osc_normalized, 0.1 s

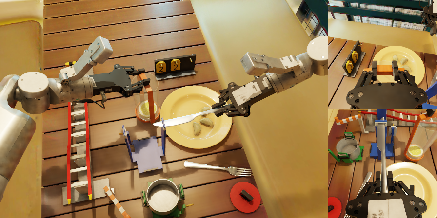R 430 -119 200, -8 86 -50, 100 9 0, 13. L 547 57 219, 24 -93 -30, -97 -25 1, 28. Camera 113 78 809, 49 -9 -87, -18 -98 0

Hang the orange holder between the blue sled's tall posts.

[0.000, 0.000, 0.000, 0.000, 0.000, 0.000, 1.00, -0.070, 0.011, 0.009, -0.012, 0.001, -0.096, 1.00]
